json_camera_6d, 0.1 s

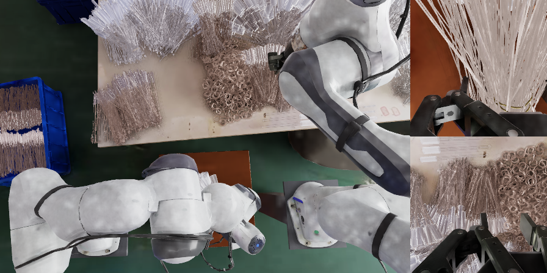R 219 -182 687, 0 8 100, -100 5 0, 44. L 56 333 1141, -33 -5 94, 55 -82 16, 83. Camera 950, 0 -19 -98
{"right": {"position": [0.219, -0.182, 0.687], "rotation": [0.047, 0.996, -0.076, -0.999, 0.047, 0.001], "gripper": 0.044}, "left": {"position": [0.056, 0.333, 1.141], "rotation": [-0.764, -0.571, -0.299, 0.552, -0.820, 0.155], "gripper": 0.083}}

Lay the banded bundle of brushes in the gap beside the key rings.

{"right": {"position": [0.180, -0.174, 0.701], "rotation": [0.037, 0.986, -0.160, -0.999, 0.036, -0.013], "gripper": 0.045}, "left": {"position": [0.045, 0.336, 1.134], "rotation": [-0.663, -0.671, -0.332, 0.668, -0.731, 0.142], "gripper": 0.043}}
